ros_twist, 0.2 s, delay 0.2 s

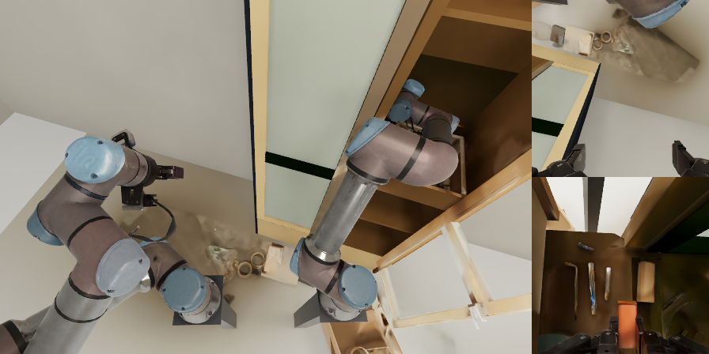R 621 -450 78, -12 27 -95, 36 91 21, 19. L 261 303 418, 45 0 -89, 1 100 0, 87. Camera -136 33 1062, 52 -2 -86, -2 -100 1

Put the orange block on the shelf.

right_twist: {linear: {x: -0.001, y: 0.005, z: -0.029}, angular: {x: 0.00, y: 0.00, z: 0.00}}
right_gripper: {position: 0.004}
left_twist: {linear: {x: 0.000, y: 0.000, z: 0.000}, angular: {x: 0.00, y: 0.00, z: 0.00}}
left_gripper: {position: 0.087}
